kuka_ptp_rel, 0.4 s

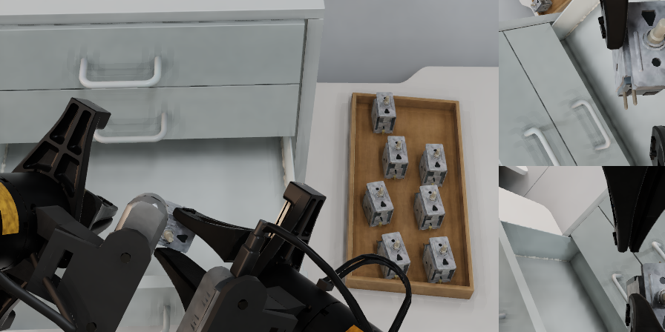R joints 52 91 -40 15 -38 -55, 288 36 291, 69 70 -17, 60 -43 67, 25. L joints -41 80 -62 5 38 87, 309 99 297, 57 -33 -76, -61 45 -65, 2. Camera -1 -3 765, 60 -1 -80, -1 -100 1

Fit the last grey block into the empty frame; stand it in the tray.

R: GRIP(0.0)
L: PTP_REL {A1 -2.77, A2 1.49, A3 0.31, A4 3.73, A5 -1.64, A6 -5.04}
L: GRIP(1.3)
